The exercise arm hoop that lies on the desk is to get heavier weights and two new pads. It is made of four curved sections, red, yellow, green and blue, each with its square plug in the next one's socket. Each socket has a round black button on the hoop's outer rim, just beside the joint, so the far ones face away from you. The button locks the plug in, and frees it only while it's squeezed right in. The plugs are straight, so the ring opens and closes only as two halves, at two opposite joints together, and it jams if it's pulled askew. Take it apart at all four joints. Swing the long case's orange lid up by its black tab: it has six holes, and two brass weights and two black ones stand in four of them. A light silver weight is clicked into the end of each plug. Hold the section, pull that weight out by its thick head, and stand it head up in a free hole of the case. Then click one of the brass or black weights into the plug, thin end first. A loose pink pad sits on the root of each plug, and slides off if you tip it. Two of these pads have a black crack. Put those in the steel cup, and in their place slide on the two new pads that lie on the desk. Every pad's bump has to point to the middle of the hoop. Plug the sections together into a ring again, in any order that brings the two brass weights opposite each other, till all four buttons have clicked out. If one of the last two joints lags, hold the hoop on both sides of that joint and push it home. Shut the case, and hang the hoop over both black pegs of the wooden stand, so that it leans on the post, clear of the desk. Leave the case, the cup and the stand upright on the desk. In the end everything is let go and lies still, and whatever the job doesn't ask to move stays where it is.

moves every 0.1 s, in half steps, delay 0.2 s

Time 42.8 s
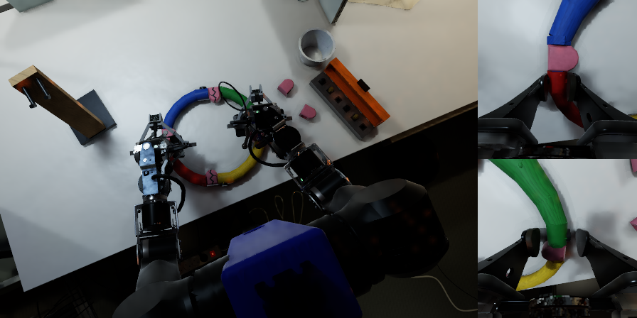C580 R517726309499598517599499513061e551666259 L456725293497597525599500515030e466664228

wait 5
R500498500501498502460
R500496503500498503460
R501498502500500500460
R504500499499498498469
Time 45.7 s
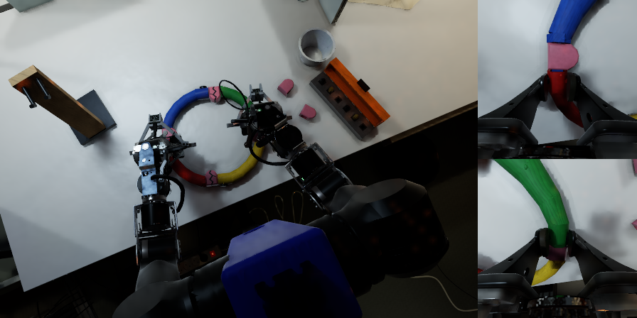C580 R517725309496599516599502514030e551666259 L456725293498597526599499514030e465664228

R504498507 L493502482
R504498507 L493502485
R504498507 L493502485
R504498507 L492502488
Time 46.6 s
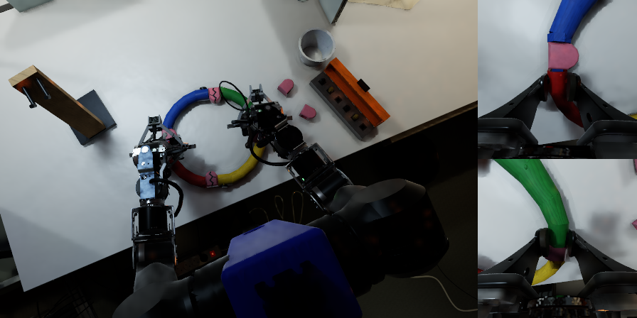C580 R517725309496599516599502515030e551666259 L456725292498596527599498515030e464664226

R502498506 L492502494
R503500503 L492502494
R503500503 L492502494
R503500503 L494502492
R503500503 L495502494
R503500503 L492502494
R503500503 L493502495
R503498503 L493502495
R503498503 L493502495
R503500503 L493502495
R503502503 L495502494
R501504504502498499490 L495502494
R503504503 L494502492
R503504503 L495502491
R503504500 L494500490
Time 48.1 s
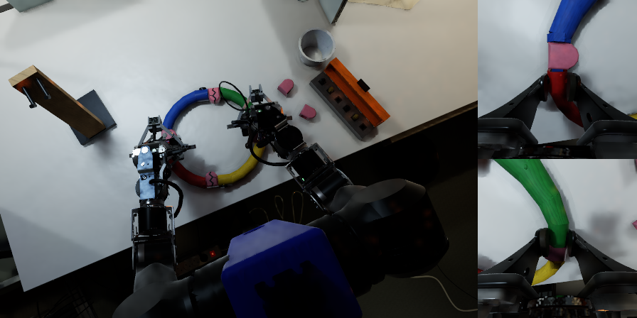C580 R517725309496599516599502516030e551666259 L455725292498596527599498515030e463664226

R503502500 L495502488
R504502502 L494502490
R504502502 L495502491
R504502502 L494504492
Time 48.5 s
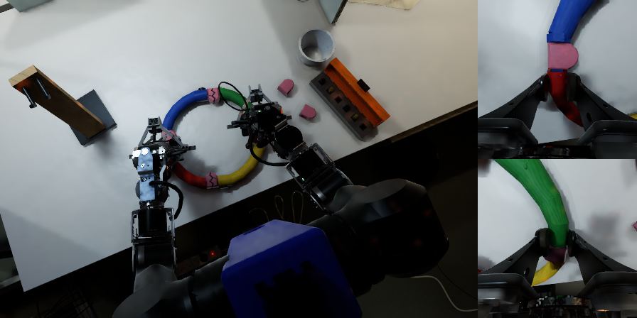C580 R517725309495599516599502517030e551666259 L455724291497596527599498515030e463665225

R504502502 L494504492
R506502500 L495502494
R506502500 L495502494
R504502502 L495502494
R504502502 L494502492
R504502502 L495504494
R504502502 L494504492
R506502500 L495502494
R504502502 L495502494
R504502502 L495502494
R504502502 L495506494
R504502502 L495508494
R504502502 L495506491
R504502502 L497506490
R504502502 L497506487
R504502502 L496506485
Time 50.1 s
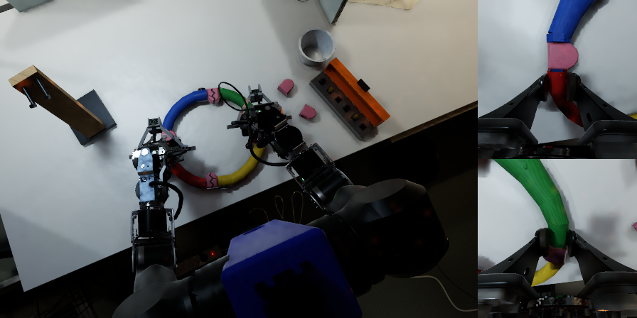C580 R517725309495599517599502517030e551666259 L456724291497596527599498515030e463665225

R504502502 L496506485
R504502502 L495506488
R503502500 L495506488
R504502502 L495506488
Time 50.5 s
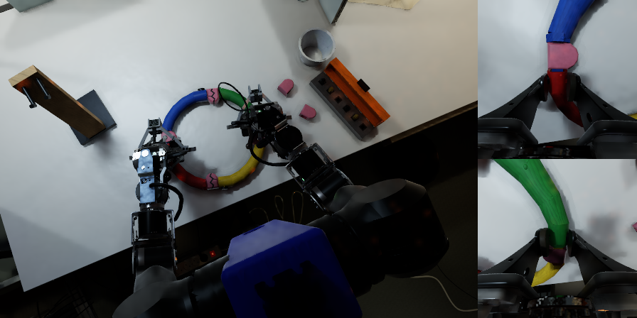C580 R517725309495599517598502517030e551666259 L456724291497596528599498515030e463665224

R506502500 L495506488
R504502502 L495506488
R504502502 L495506488
R506502500 L494506490
R506502500 L494506490
R504502502 L495506491
R504502502 L495506491
R504502502 L497506490
R504502502 L494506490
R504502502502506499490 L495510491
R506502500502506499490 L497512490496498501490
R504502502500506500490 L497512487
R504502502 L496510485
R504502502 L497510484
L497510481
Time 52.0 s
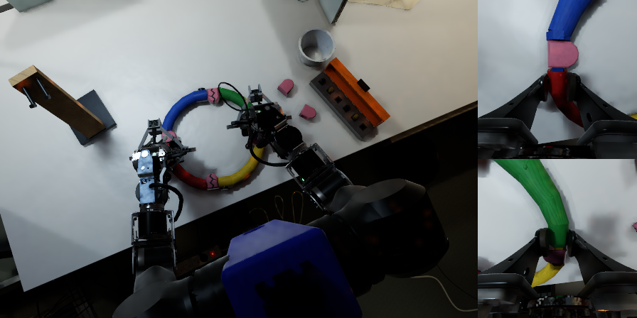C580 R517725309495598517599502517030e551666259 L456725290498596528599498515030e463665224

R503500503 L497510481
R503500503 L497510484
R504502502 L497510484
R504502502 L497510484
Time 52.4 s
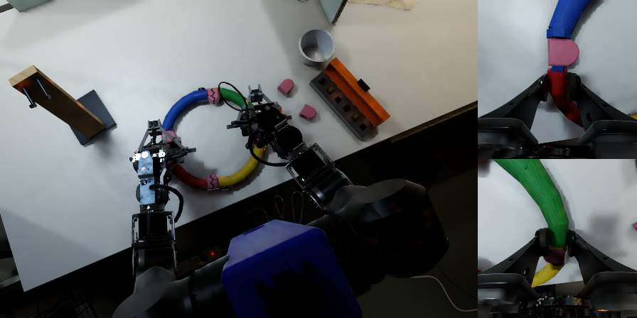C580 R517725309495598517599502517030e551666259 L456725290498596528599498516030e464665223

R504502502 L496510485
L496510485
L496510485
L496510485
L496510485
L496510485
L496510485
L496510485
L496510485
L496510485
L496510485
L496510480
L498510476
L498510470
L498510470
L497510474
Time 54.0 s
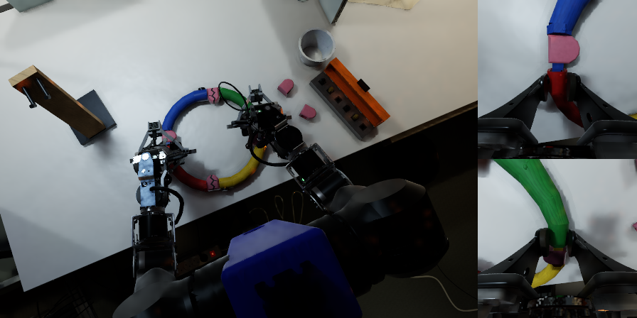C580 R517725309495598517599502516030e551666259 L456725289497596528599498516030e464665222

L496510480
R504500502 L495510481
L496510483
L496510483
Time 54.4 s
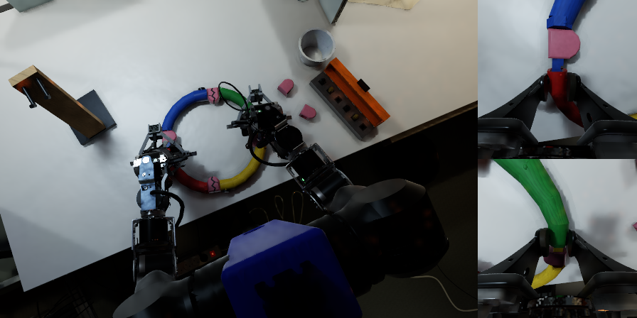C580 R517725309495598517599502516030e551666259 L456725288497596529599498517030e464665220

R503500503 L496510483
L496510483
R504500502 L496510483
R503502500 L496510483
R504502502 L496510483
R504502502 L496510483
R504502502 L496510483
R504502502 L496510483
R502498509 L499508467
R499496517 L503508451494502502490
R497494521 L505508441
R491492518 L512506446
R484494506 L514504467
R474498494495500507490 L518506485
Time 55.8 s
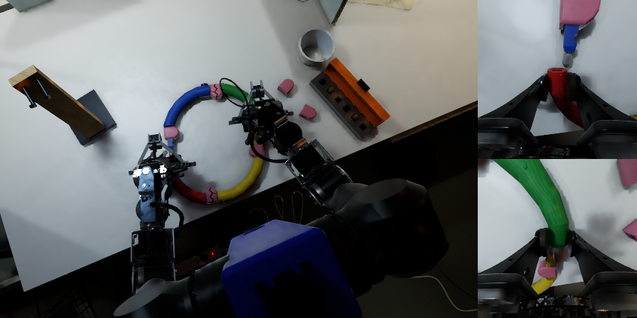C580 R519725312498598518599499516030e551666260 L455725281495596526599500515030e464666215

R473498489495500507490 L519504497
R473498489495500507490 L518504500
R474498488495500507490 L518504500
R474498488495500507490 L518504500
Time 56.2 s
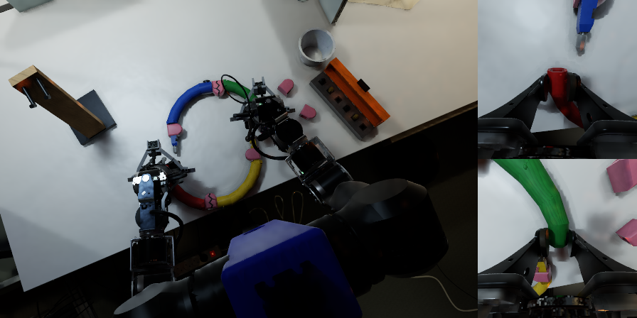C580 R520725314500598519599497514030e551666262 L455725277494596526599502516030e463666211

R478498490495500507490 L517504501
R482500491497498505490 L514504501
R486500493 L511502501
R492498496 L510502499
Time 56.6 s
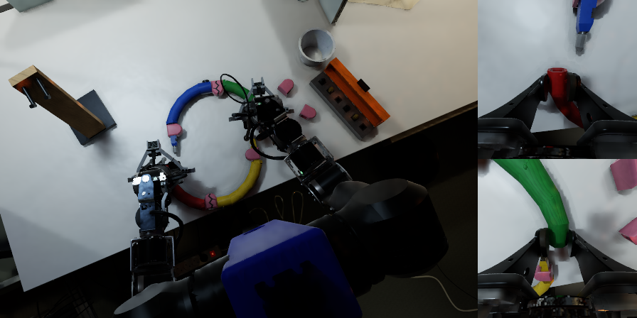C580 R519725314499598518599498513030e550666262 L455725277494596526599501516030e464666211

R496498498 L510504499
L508502501
L508502501
L508502501
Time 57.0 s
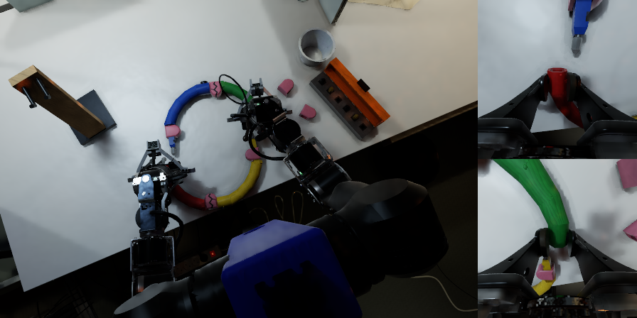C580 R518725313498598517599500514030e550666262 L455725277494596526599501517030e464666210

L508502501
L508502501
L508502501
L508502501
R500476500 L508502501
R500448500 L508502501
R478448514504494502490 L508478501
R458462525507490502490 L508454501
R416478534507478502490 L512448524
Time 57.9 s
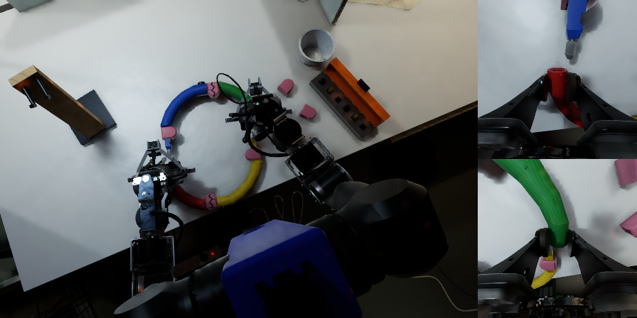C580 R516719312497599516599500515030e550665262 L455725276495597525599501517030e464666211

R379484542508468504490 L509452548508498501490
R369488540507454505490 L515464574507494502490
R380490538507448505490 L526472593508494501490
R422496522503440500490e463464555 L523500580510496499490
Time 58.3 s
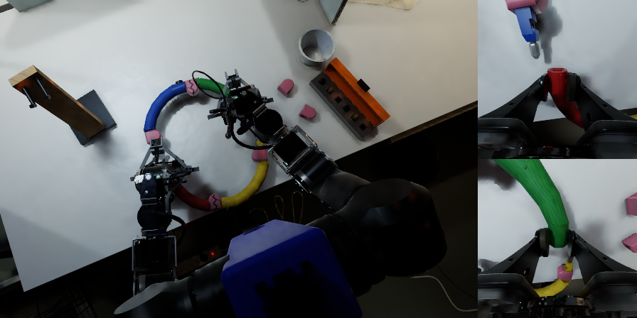C580 R502717317495598518595499532030e542662269 L459720277495597522599501517030e465666212

R453498506502432499490e490472547 L511520556507498499490
R490496498499436496490 L499528527e492494525
R516494494496448495490 L496524517e487494516
R519512497497468497490 L491506518
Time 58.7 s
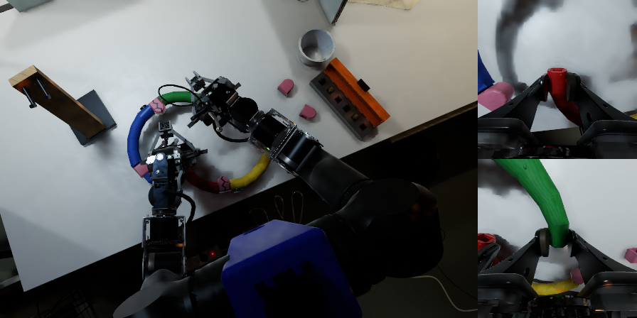C580 R486717318486598515575501566030e534657277 L463722287495597524598500519030e468666221

R510530499500482500490 L486498514
R504540499500492500490 L485496510
R500538500 L485498507
R494518502 L487498506
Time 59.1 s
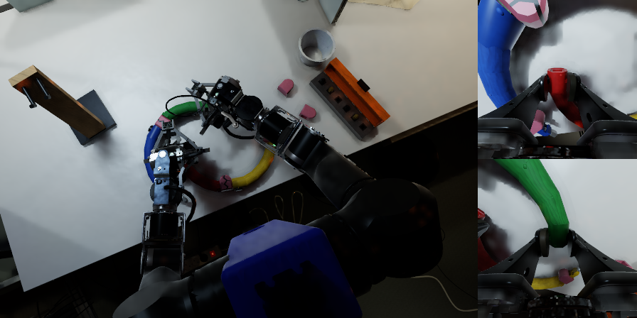C580 R490721316486599509554500584030e536656279 L464725289497597524598499519030e467666223

R494502502 L487498506
R497498503 L487498506
L485498507
L485498507
